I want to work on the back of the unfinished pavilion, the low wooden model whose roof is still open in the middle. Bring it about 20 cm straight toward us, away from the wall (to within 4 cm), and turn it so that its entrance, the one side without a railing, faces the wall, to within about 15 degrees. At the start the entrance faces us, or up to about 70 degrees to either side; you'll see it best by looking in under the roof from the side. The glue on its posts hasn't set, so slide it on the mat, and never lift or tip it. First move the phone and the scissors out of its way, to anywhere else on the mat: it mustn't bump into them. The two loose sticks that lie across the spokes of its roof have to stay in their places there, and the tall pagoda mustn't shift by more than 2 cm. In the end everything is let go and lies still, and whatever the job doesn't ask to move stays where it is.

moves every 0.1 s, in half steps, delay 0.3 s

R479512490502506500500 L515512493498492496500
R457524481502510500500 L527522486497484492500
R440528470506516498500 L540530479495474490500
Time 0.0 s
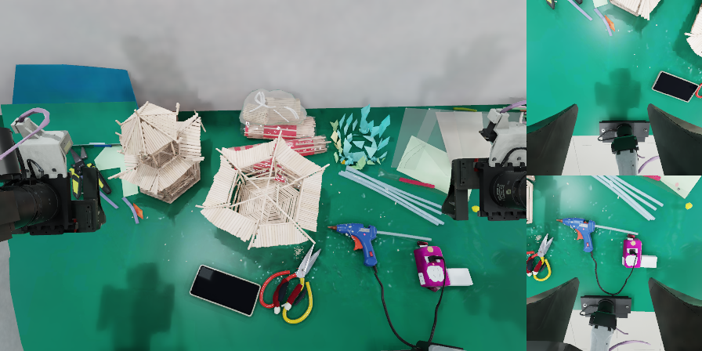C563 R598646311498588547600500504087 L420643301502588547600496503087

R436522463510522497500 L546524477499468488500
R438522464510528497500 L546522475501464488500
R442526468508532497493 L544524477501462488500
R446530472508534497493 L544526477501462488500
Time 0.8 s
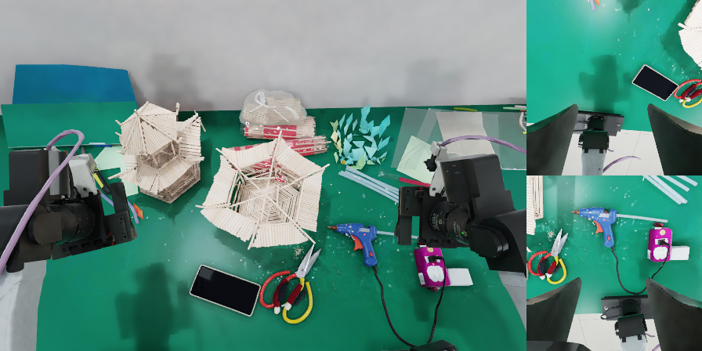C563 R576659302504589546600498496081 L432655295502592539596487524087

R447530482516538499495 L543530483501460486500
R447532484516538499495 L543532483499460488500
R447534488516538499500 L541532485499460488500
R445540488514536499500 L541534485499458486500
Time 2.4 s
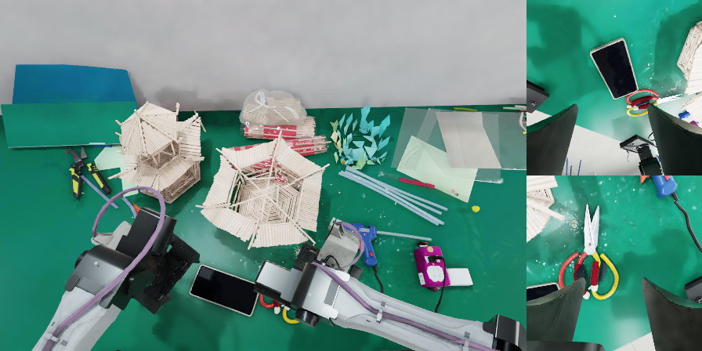C563 R535692282534582547588491453071 L461683281505597526556476579087

R439538508513508509500 L543554493497464486500
R449530508512504507500 L537550491497468488500
R461516509510502507500 L528544494497476492500
R467508510510500507500 L524540498498484494500
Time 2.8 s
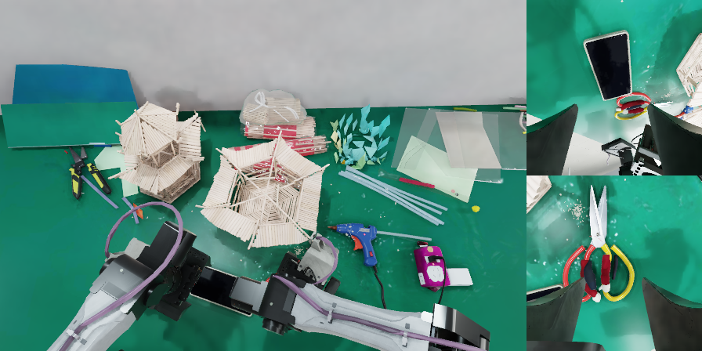C563 R527702280538580546584491446071 L468692280506597525541475588087

R473500510508500507500 L520536499498490498500
R475500510508500505500 L514530497498494500500
R477500510508500505500 L510524499
R477498510508498505500 L508518501
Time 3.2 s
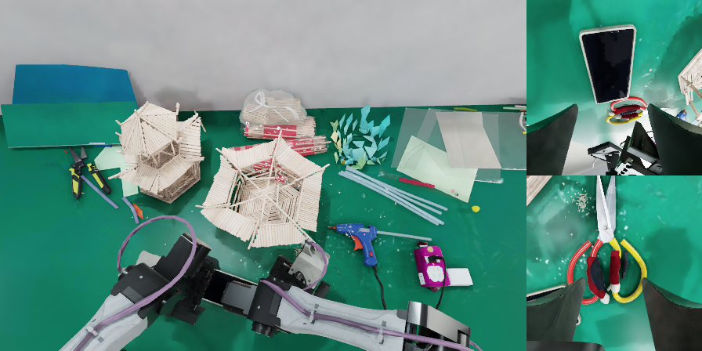C563 R523707280538580546583493445071 L473699279508597525531474591087

R479494511508498505500 L508518501
R481494511506498502500 L508518501
R481494511506498502500 L506520500
R481492511506498504500 L504518502
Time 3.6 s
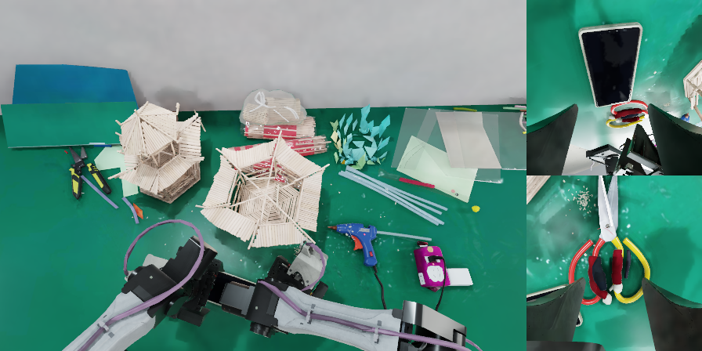C563 R522708280538580547583494444071 L475703279508597524530475592087

R481492511508498505500 L502512502
R481490509508498505500 L500508502
R483490509506498504500 L500504502
R483490511506498504500 L500504502
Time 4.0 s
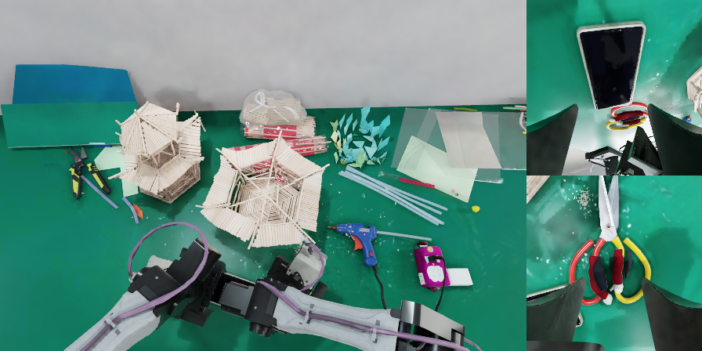C563 R522709280538580546583493444071 L476706278508597523530475592087

R483490511508498505500 L500504502
R483490511508498505500 L500504502
R483490511506498502500 L500504502
R483490511506498502500
R481492511508498505500
R483492511508498505500
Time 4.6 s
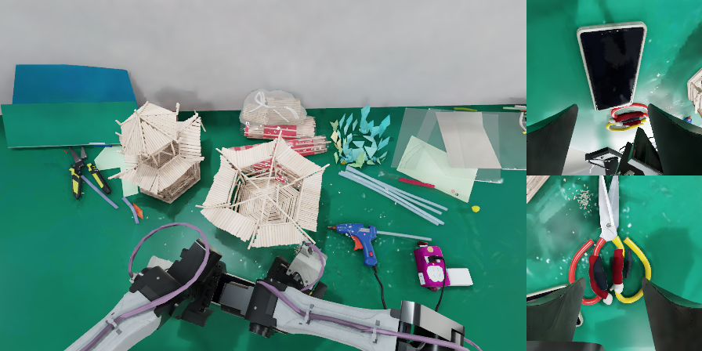C563 R522709280538580547583493444071 L476706278508597524530475592087

R485492509506498502500
R485492509506498502500
R483492509506498502500
R486504505508498503513 L510514499498500498500
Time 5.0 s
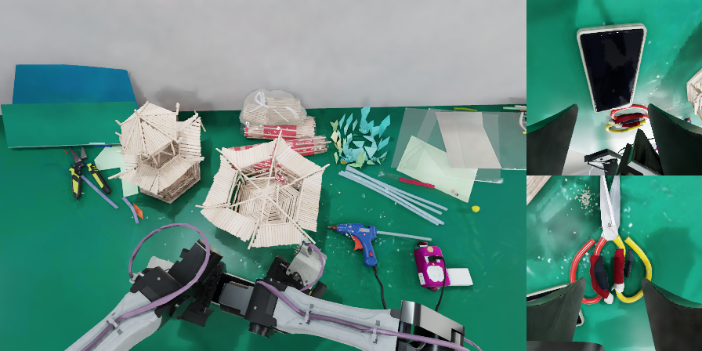C563 R522708280537580547583494444071 L476706279507597524529475592087

R488516499510496503513 L518526499496502498500
R494526500510496501508 L514540497492502497500
R504532502508498497500 L508544497488502497500
R504532506506498494500 L504540496488502497500
R501532508506498496500 L504532496488504499500
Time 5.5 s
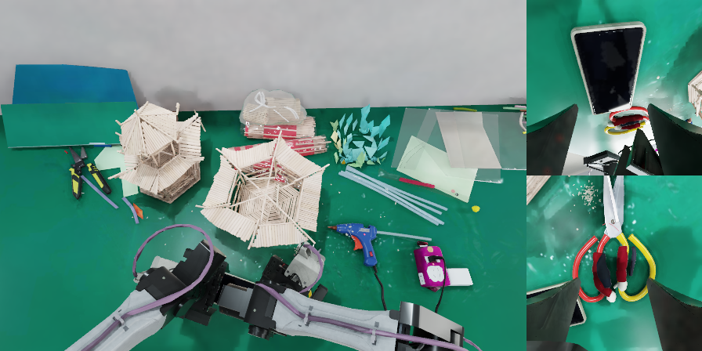C563 R520710279535580548583496445083 L478709279507597524530475592087

R501528508506498496500 L507514509490502499500
R503524508506498496500 L511502519490502497500
R503516508506498496500 L514490523494502496500
R503516508506498496500 L518482527494502494500
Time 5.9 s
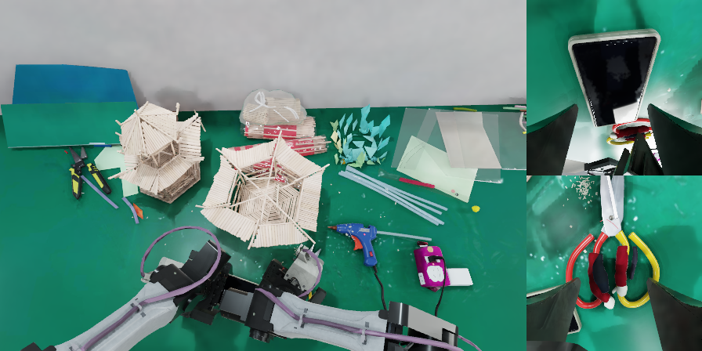C563 R520715279535580548583496445083 L478716279506598519530480593087

R501518508506498496500 L516486525490502497500
R501516508506498496500 L515492521484502499500
R503514508506498494500 L513494517480502499500
R501510508506498496500 L511492513482502499500
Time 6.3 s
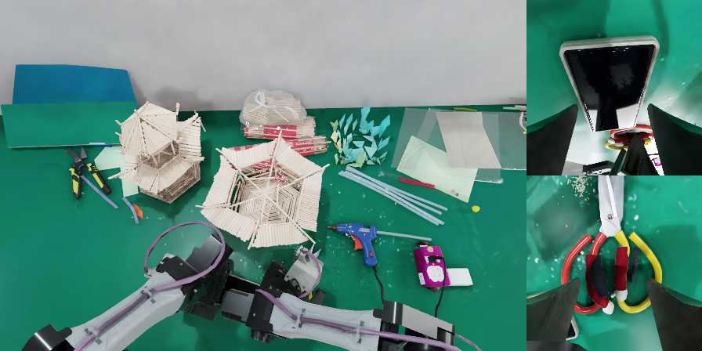C563 R521718279535580548583496445083 L479718281505599515530484594087

R501508508506498496500 L511490513486502497500
R499504508506498498500 L509492509492502497500
R500502506 L506496506496500498500
R500500506504500498500 L502498504498500500500
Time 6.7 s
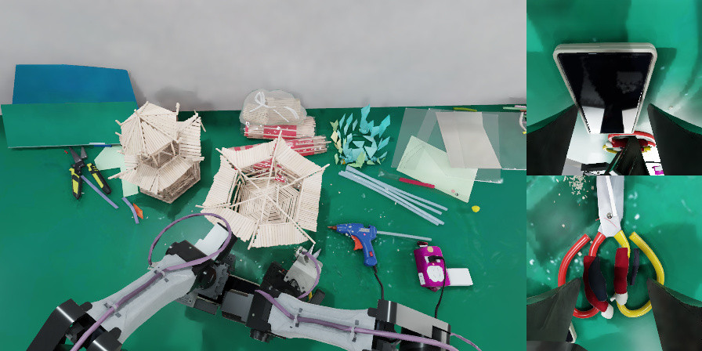C563 R521719279536580548583496445083 L479719282501600504531496595087

R500500504 L502496504
R498500506 L502494506
R498500506 L502494506
R498500506 L502494506
